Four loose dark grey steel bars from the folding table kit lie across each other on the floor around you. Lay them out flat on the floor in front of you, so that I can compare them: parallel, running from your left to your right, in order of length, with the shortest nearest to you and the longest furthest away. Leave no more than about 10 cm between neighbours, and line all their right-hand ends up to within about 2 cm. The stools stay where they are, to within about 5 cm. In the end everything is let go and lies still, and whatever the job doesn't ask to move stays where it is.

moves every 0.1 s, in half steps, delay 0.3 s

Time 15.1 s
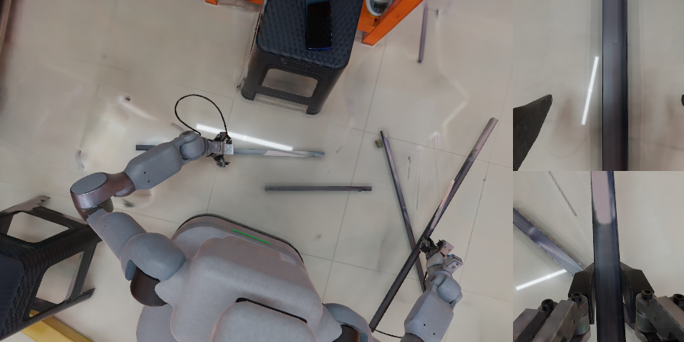C592 R696841179524587542586501448021e613724106 L489854267542591498496499400102e396735225

L499518498500500500460
L499534498500500500460
L497534497499500503460
L496526500501500502460
L499512503500500500460
L497504499500500500460
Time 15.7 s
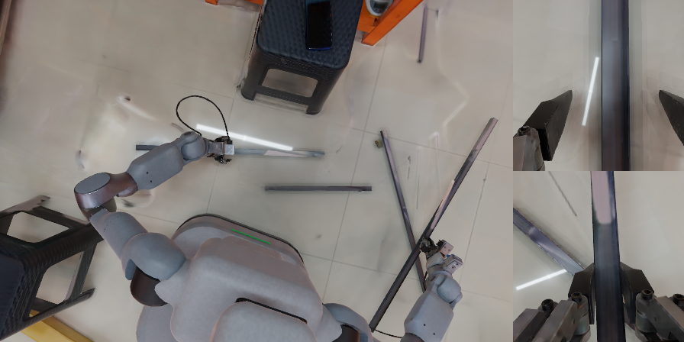C592 R696841179524587542586501448021e613724106 L490858266542591498496499400066e398737225

L500498500500500500469
L502496499500500500477
L502480499500500500477
L502464499500500500477
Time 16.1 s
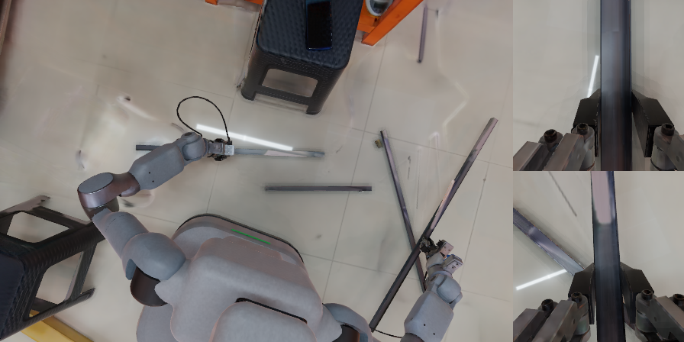C592 R696841179524587542586501448021e613724106 L489861267542591498496499400024e399738225

L503446503
L508434503
L508436503
L509442501
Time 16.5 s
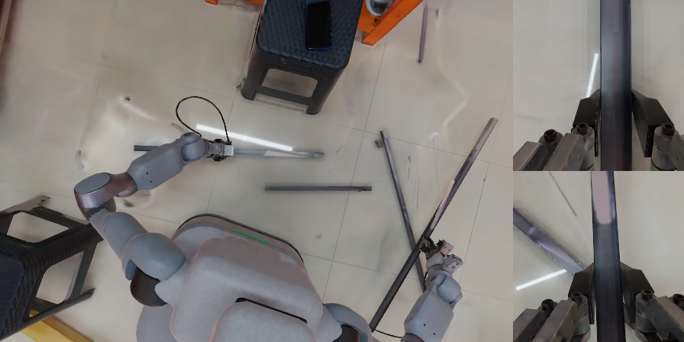C592 R696841179524587542586501448021e613724106 L488857266541591498496499400025e397736225

L506460500
L506472500
L504486498
L504492500
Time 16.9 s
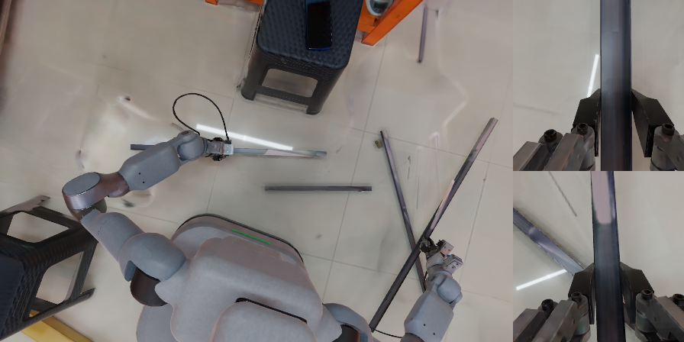C592 R696841179524587542586501448021e613724106 L489846267541591498496499400025e393731226

L503494501
L503494501
L503494501
L503494501
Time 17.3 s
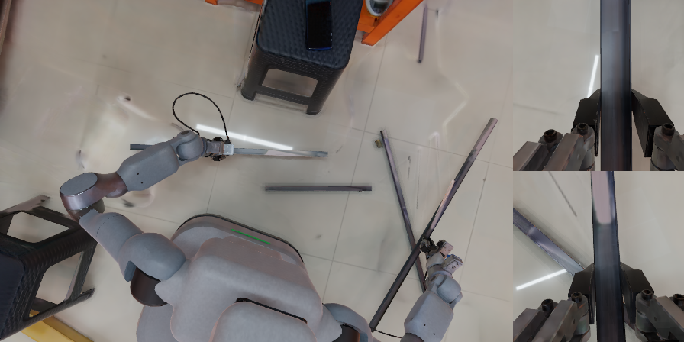C592 R696841179524587542586501448021e613724106 L489844266541591498496499400025e392729226

L503496501
hold
hold
hold
L513500495
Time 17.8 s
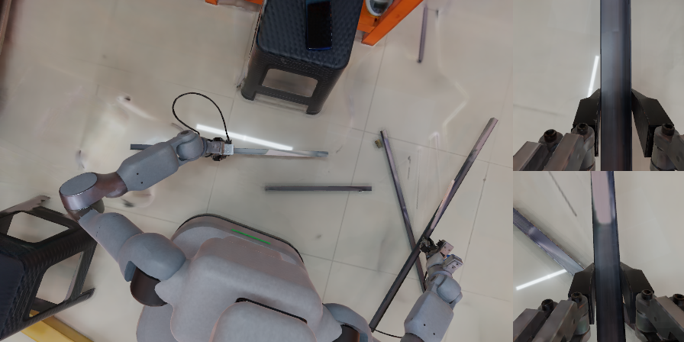C592 R696841179524587542586501448021e613724106 L489844266541591498496499400025e392730226

L526500489
L564500476499508498490
L590498465499514498490
L617496454501512497490
L628498448501510497490
L632504437499502498490
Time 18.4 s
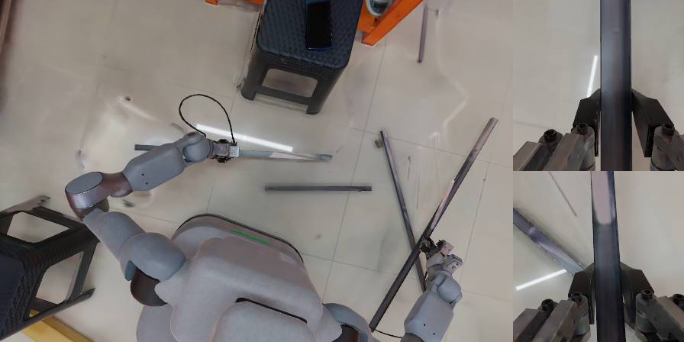C592 R696841179524587542586501448021e613724106 L497844263541591496493499400025e396733227

L626510438499496498490
L608524441499492498490
L590538446500490500490
L562552455499490503490
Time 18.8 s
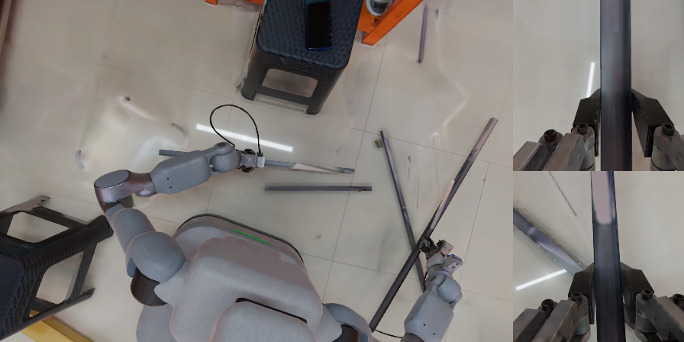C592 R696841179524587542586501448021e613724106 L522845253541591495490499400025e409745228

L547554466500492504490e556508537
L527550487
L518548486
L506538493
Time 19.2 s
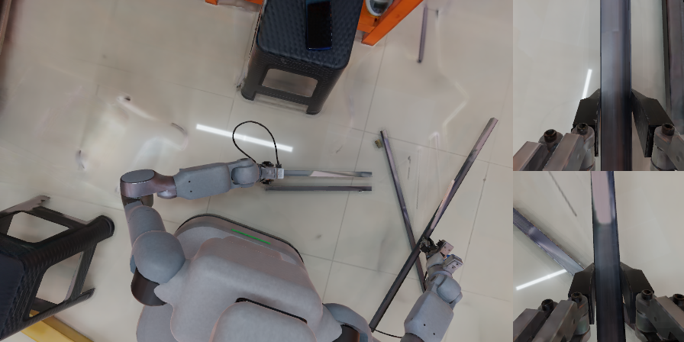C592 R696841179524587542586501448021e613724106 L539852243543590498498498400025e422752229

L501526497
L500514500
L502506499
hold
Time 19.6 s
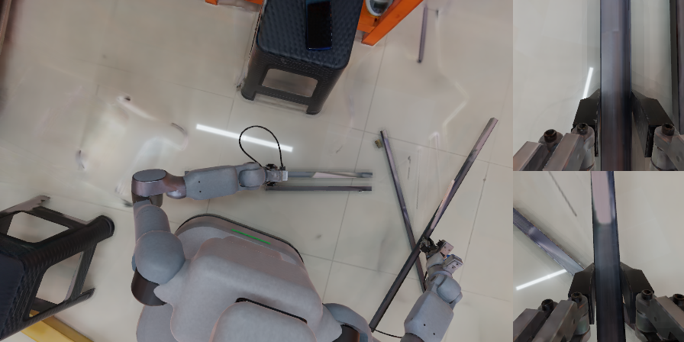C592 R696841179524587542586501448021e613724106 L542860241542591498499499400025e428755230

L503500497
hold
hold
hold
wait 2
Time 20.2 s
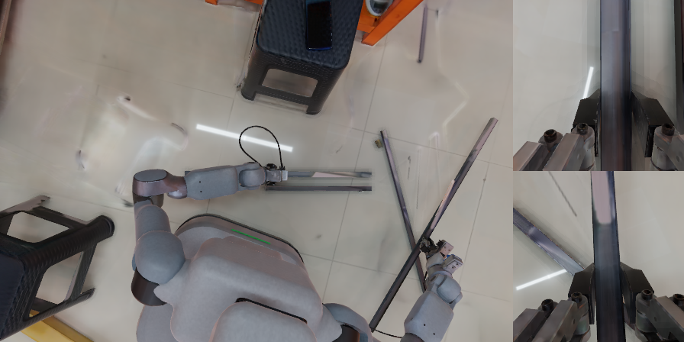C592 R696841179524587542586501448021e613724106 L542861241542591498499499400025e429755230

R498500501500494500490 L500500500500498500540
R495500504500488500490 L500498500500498500540
R491502504500476500490 L500488500500500496540
R485504506500466500490 L498482501500498494540
R486504508497462499490 L492456501500494485540
R487504510497462499490 L494432500502490478528e437474493
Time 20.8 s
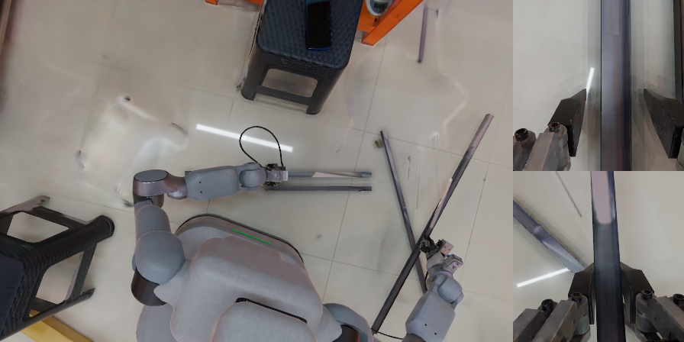C592 R695840180521587545589502454021e614723107 L543860241543590499499499400056e428755229

R483504511498462501490 L482404499502480478513e419466481
R482504509500462500490 L477384496502474480500
R482502503499462498490 L461374494499472483500
R480502499497462499490 L446374496499470487500
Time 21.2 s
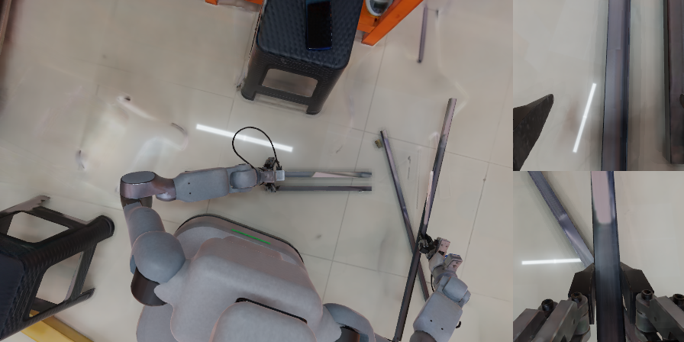C592 R691840183508587549598501481021e619721111 L542849242553585503506500400101e418751227

R478502494498462501490 L421390502501470493500
R476502495500462500490 L404404498501474497500
R476502488500464500490 L386440501500480500500e409396490
R472502485498462501490 L382466503500486500500e418380506
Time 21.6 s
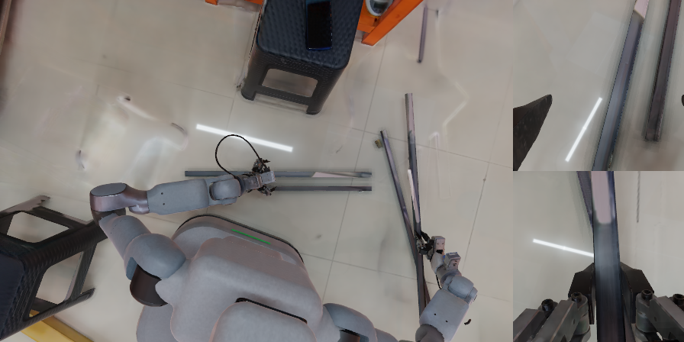C592 R686840184494587549599501511021e623721117 L532825243559579516527500404102e400742219

R468502485498462501490 L366494505500492504500
R465502488500462500490 L363500504498494505500
R460502493500462500490 L362504507498498505500
R457502496500462500490 L368504504498502505500
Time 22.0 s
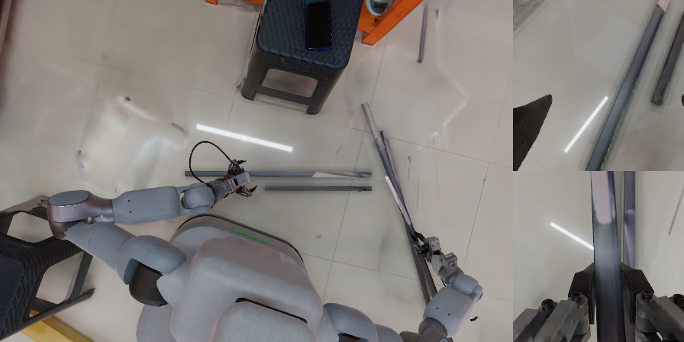C592 R679841182480587546592501539021e625722122 L509814244557578525540500408102e383721216

R451502507500462500490 L364508506499504507500
R444502516498462501490 L365508508499506507500
R433500525500460500490 L360510506499510507500
R426500530500458500490 L357510509499510507500
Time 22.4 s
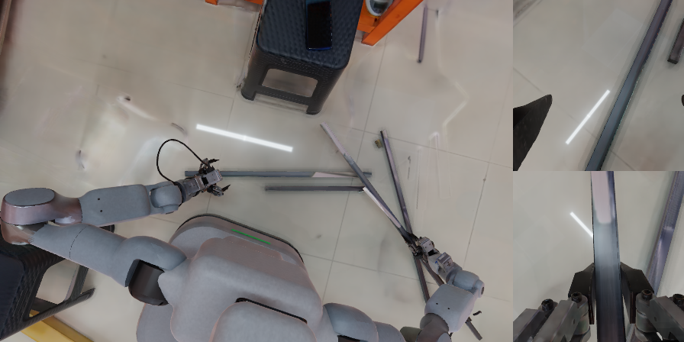C592 R670841180468587539578501563021e626722125 L483813246557579524540499409102e375693220

R413500536501458502490 L355512510499512509500
R402502540501460502490 L357510509499512509500
R385500551501460502490 L378508509499510507500
R372500557498462501490 L397508508500510506500
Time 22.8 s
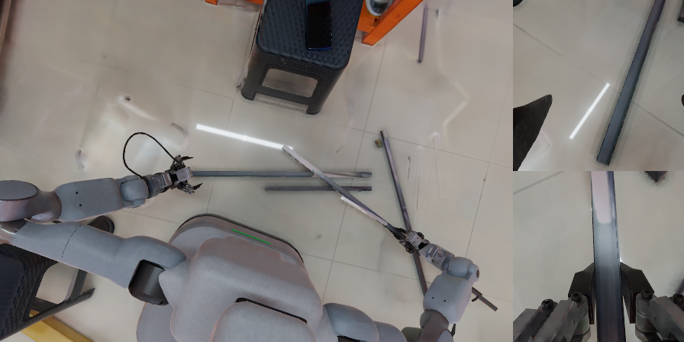C592 R657841185459587528557501582021e627721126 L458813247557580519534499406102e376673226

R362500565501466502490 L431506507500506504500
R358500571502470504490 L452506504500504504500
R360500575502476504490 L477502503
R362498576503480501490 L486502502
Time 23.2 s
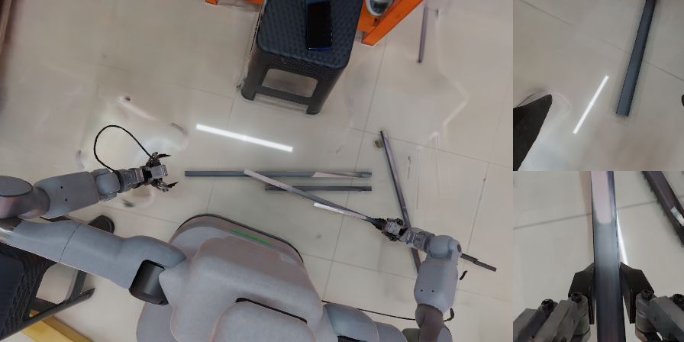C592 R635841195453587515533502594021e627722126 L437814248556581515526499403102e378665228

R364498575503484501490 L492502501
R362496576502486504490 L494500500
R363496578502488504490 L494500500
R366496579503490501490 L494500500
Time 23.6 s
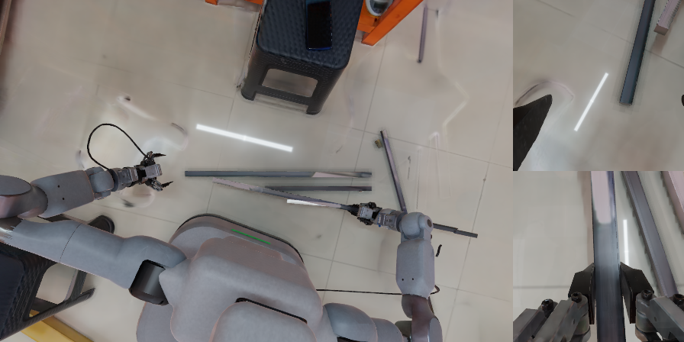C592 R609841209451587508518502598021e624728129 L433814249556582514525499403102e379664228

R366496579501492502490
R364494580501492502490e471548566
R365494581503494501490e469544573
R368496580503494501490
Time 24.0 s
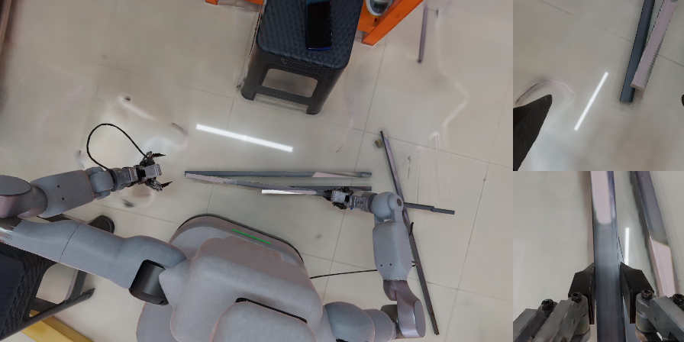C592 R582841223450586505512502599021e618739138 L433814248556582514525499403102e379664228

R368496580502494504490
R368496580501494502490
R372500578500494500490
R370498577501494502490
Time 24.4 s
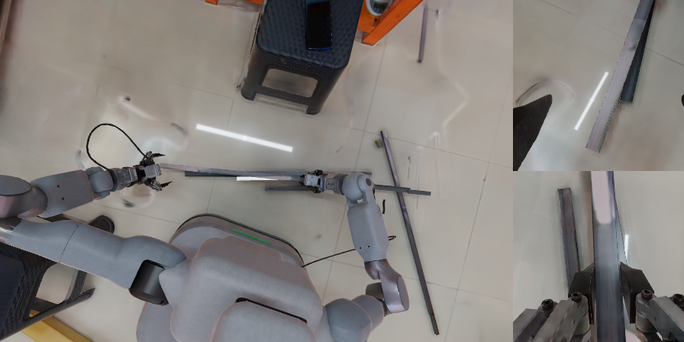C592 R556841239449586503509501600021e610749152 L433814249556582514525500403102e379664228

R371508576501494502490e438518603
R376520577500492500490e434510609
R393538566497492499490
R405550558500494500490
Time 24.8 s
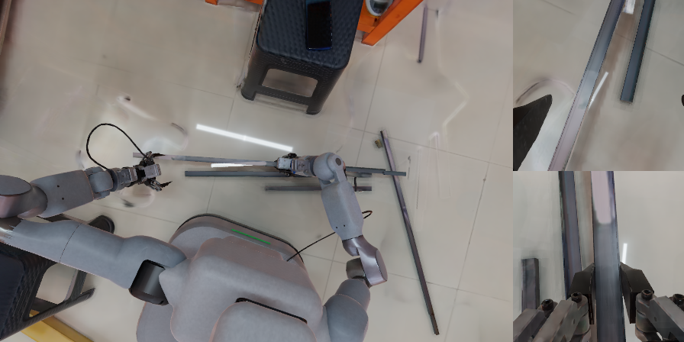C592 R530841255448585502505501600021e597756169 L433814249555582514525500403102e379664228

R433562543
R450568531497496499490
R471562518e458486556
R483554511e473484546
